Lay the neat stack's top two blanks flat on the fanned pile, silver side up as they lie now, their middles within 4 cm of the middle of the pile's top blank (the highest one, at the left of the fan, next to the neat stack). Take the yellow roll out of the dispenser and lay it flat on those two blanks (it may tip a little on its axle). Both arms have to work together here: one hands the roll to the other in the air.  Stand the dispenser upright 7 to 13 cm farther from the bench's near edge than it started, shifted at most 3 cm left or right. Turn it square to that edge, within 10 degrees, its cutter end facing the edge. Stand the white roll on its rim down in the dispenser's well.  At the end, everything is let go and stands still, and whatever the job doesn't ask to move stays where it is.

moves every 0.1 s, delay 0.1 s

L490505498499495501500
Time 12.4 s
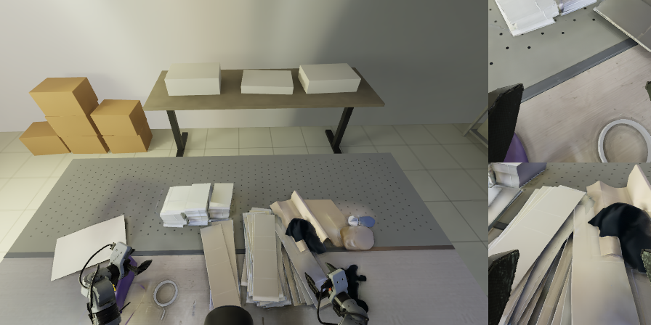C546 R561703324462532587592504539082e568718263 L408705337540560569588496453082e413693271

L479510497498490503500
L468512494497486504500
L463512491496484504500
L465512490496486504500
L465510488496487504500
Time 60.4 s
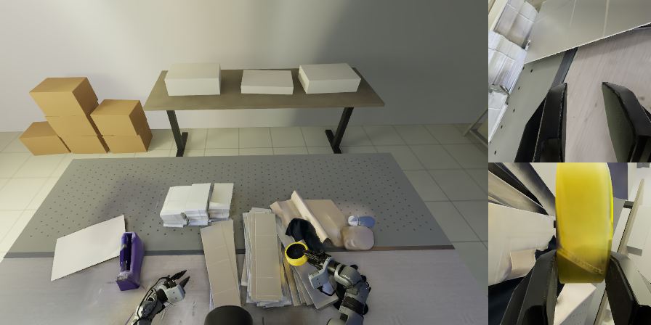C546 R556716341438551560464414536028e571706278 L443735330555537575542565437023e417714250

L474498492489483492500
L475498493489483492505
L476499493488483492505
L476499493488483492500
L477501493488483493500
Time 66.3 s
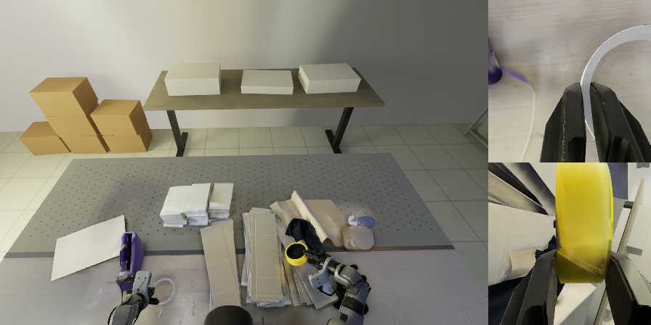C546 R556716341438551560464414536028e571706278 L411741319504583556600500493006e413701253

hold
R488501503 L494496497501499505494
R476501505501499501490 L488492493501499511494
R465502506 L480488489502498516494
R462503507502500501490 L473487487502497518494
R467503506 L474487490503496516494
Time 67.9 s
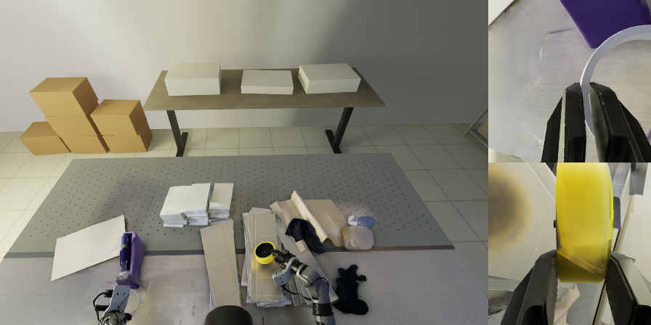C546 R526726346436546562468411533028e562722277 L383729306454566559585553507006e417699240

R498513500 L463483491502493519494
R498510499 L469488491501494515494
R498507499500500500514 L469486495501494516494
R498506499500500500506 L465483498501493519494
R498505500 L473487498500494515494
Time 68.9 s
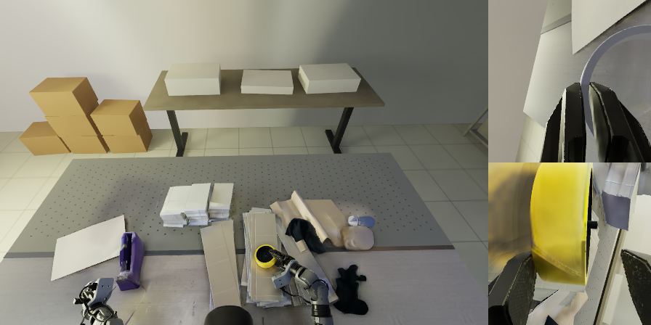C546 R526731346436545562468411532055e561724275 L360716311423534554553581524006e414699247

R498503499 L490480521501495515494
R508501490 L494483520500495514494
R518500481 L499482523499495513494
R524494476 L502479526499495514494
R520482479 L507484524498496513494
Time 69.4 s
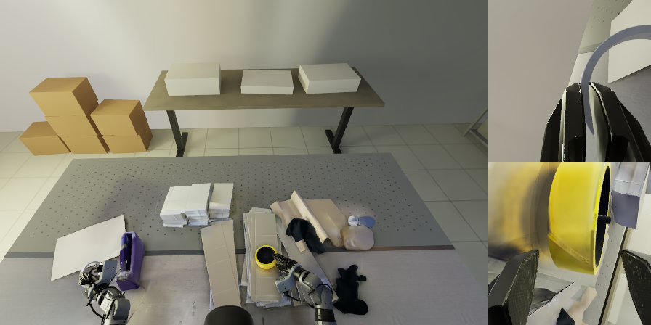C546 R531733342437547562467412534055e563723272 L359704323415513552533588532006e412697259

R517475483 L512487524497496513494
R515471484 L515487525496497513494
R510480490 L509491515496497510494
R507479492 L512497514495497510494
R508476492 L518495520496497511494
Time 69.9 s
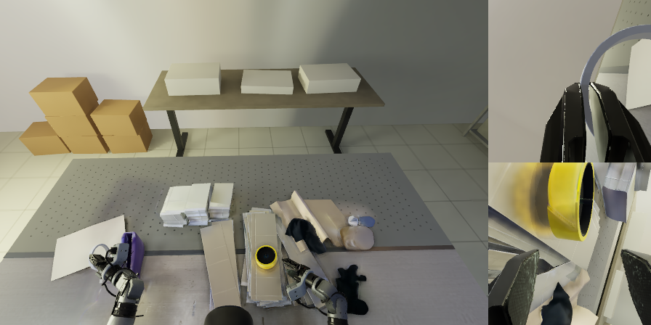C546 R538725335436546562467411533055e568717265 L365698335413501549520592534006e413697272

R510471490 L525490529498497513494
R506479494 L514492516497497511494
R503488497 L515498515496496512494
R501496499 L520500519496495513494
R501498499 L527500527497494515494
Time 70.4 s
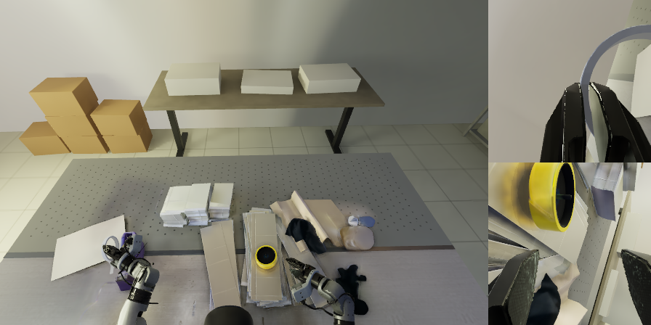C546 R540717332435545562468411532055e570713264 L374698344412493547509594532006e417702282

L516511515497495513494
L506523505498497509494
L501523500501499506494
L503524502503501504494
L503526503503501504494
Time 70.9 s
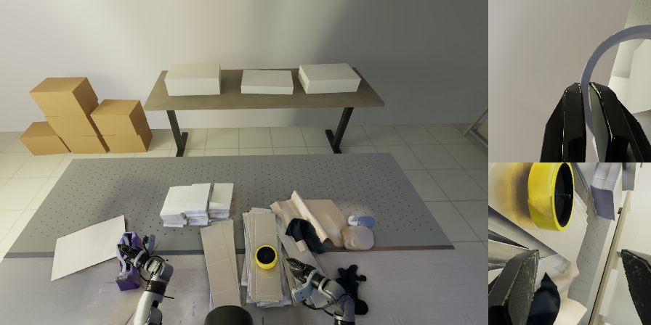C546 R540717332436545562468411532055e570713264 L379710349411487543499596528006e424710289

L503526503502501504494
L503519504502501504494
L503513504502501504494
L503505505502502504494
L503502505501502503494
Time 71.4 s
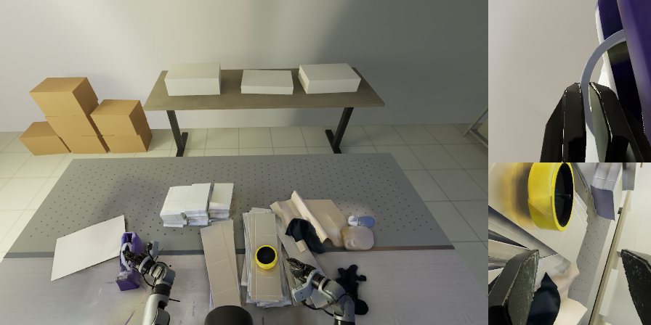C546 R540716332436545562468411532055e570713263 L378722348410485542497595530006e428717290

L504502505500502501514
L505501505499502501514
L506500506499502500511
L506501507499503500500
L506501507499503500500
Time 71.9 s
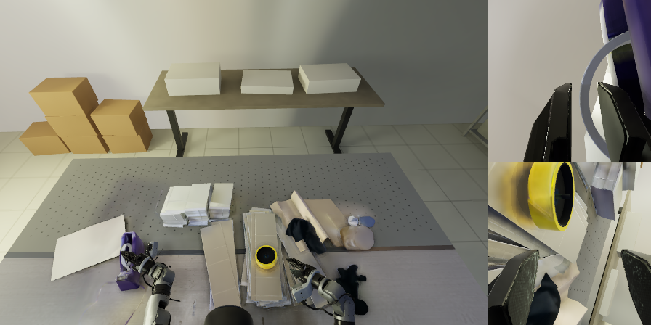C546 R540716332436545562468411532055e570713263 L378722348410482541495595531017e428717290

L506501507499503500500
L512502508499503500500
L517502508
L529501509
L533500508
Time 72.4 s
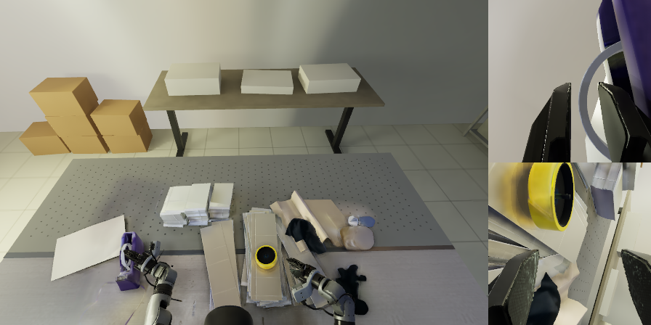C546 R540716332436545562468411532055e570713263 L382722349411482543495595531018e429718290

L525497504
L518491501501499502531
L516486501502498503531
L516485501502498502518
L513485501502499503500
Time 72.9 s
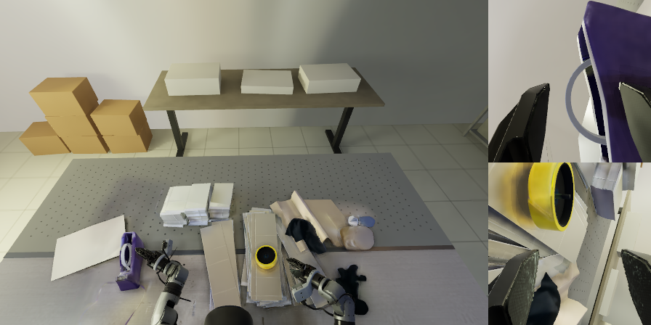C546 R540716332436545562468411532055e570713263 L393724351412486544499596528048e433720292

L510486500502499503500
L509487501502499503500
L509487501502499503500
L508486501502499503500
L507486500503499504500
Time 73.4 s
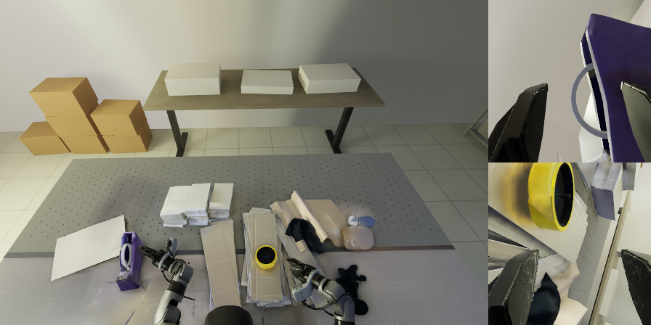C546 R540716332436545562468411532055e570713263 L397722352411487544500596527049e435721293

L507487500503499504500
L504488500503499504500
L501488500503499504500
L500488500503499504500
L500489499502499503500
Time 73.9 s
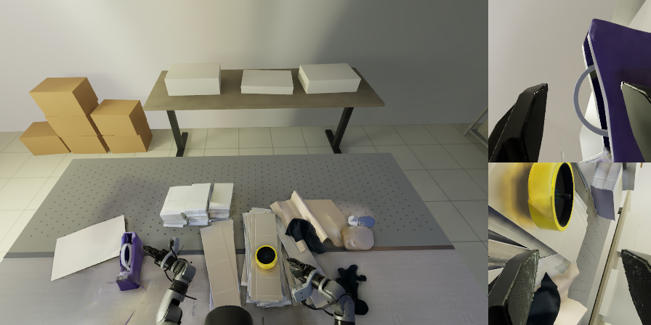C546 R540716332436545562468411532055e570713263 L399722352411487544499596528049e436721294

L500489499503499503500
L500489500503499503500
L499491499502499503500
L500495500
L500498500
hold
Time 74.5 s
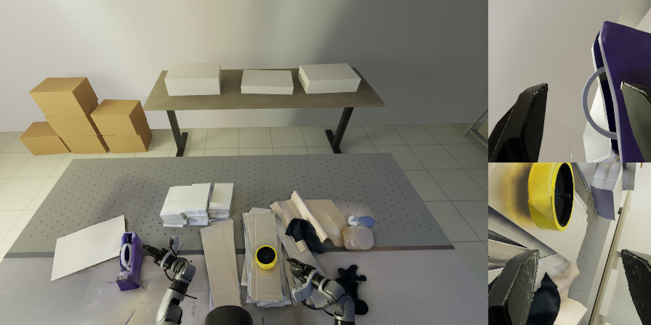C546 R540716332436545562468411532055e570713263 L399719352411484543497595530049e436720294

hold
hold
hold
hold
hold
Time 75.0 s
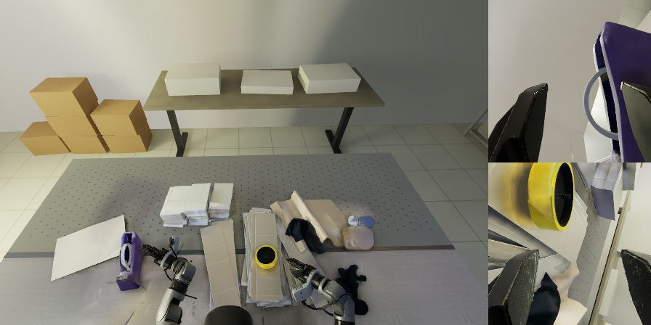C546 R540716332436545562468411532055e570713263 L399719352411483543497595530049e436720294

hold
hold
hold
hold
hold
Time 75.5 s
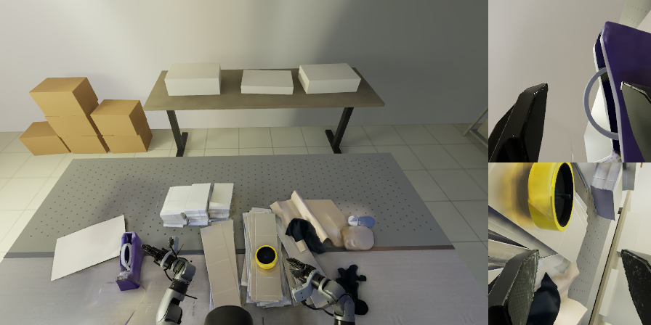C546 R540716332436545562468411532055e570713263 L399719352411483543497595530049e436720294

hold
hold
hold
hold
hold
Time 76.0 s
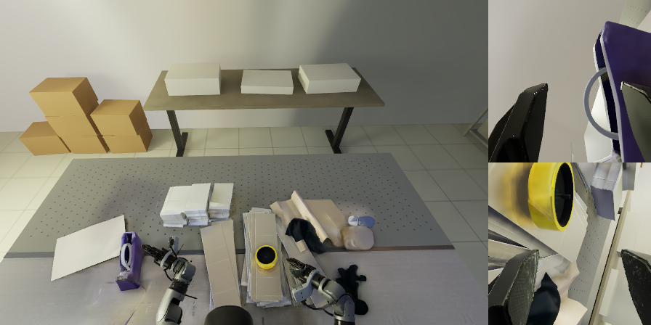C546 R540716332436545562468411532055e570713263 L399719352411483543497595530049e436720294

done
